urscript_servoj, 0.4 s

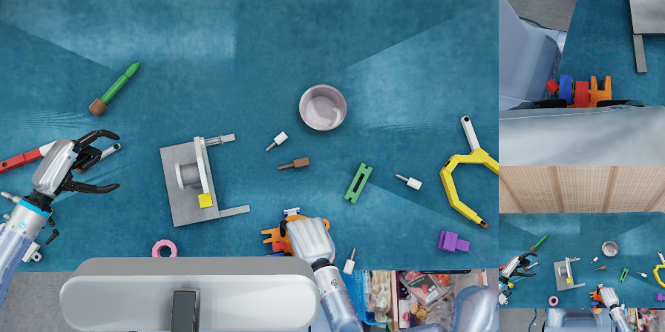R joints 27 -96 0 -122 -46 77 -56, 241 -112 65, -15 56 -82, 98 22 -3, 33, tips -17 93 117, -34 116 143, -35 76 91, -47 74 74, -61 70 60. L joints -28 -63 -5 -94 92 67 -48, 386 220 260, 5 -98 -21, 96 -1 27, 80, tips 14 79 137, 30 142 150, 31 83 91, 43 84 73, 56 79 58. Camera 235 -33 1152, 16 0 -99, 1 -100 0
servoj([0.4746, -1.6739, 0.0055, -2.1354, -0.8066, 1.3469, -0.9717]) # right
rq_move(173) # right
set_thumb([-0.017, 0.093, 0.117]) # right
set_index([-0.034, 0.116, 0.143]) # right
set_middle([-0.035, 0.076, 0.091]) # right
set_ring([-0.047, 0.074, 0.074]) # right
set_little([-0.061, 0.070, 0.060]) # right
servoj([-0.4872, -1.0979, -0.0895, -1.6352, 1.6085, 1.1761, -0.8416]) # left
rq_move(56) # left
set_thumb([0.014, 0.079, 0.137]) # left
set_index([0.030, 0.142, 0.150]) # left
set_middle([0.031, 0.083, 0.091]) # left
set_ring([0.043, 0.084, 0.073]) # left
set_little([0.056, 0.079, 0.058]) # left

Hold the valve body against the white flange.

servoj([0.4537, -1.5923, -0.0174, -2.2391, -0.8306, 1.4015, -1.0368]) # right
rq_move(139) # right
set_thumb([-0.018, 0.091, 0.120]) # right
set_index([-0.034, 0.120, 0.144]) # right
servoj([-0.3484, -1.1972, -0.0126, -1.8689, 1.4698, 1.1323, -0.2443]) # left
rq_move(46) # left
set_thumb([0.014, 0.080, 0.136]) # left
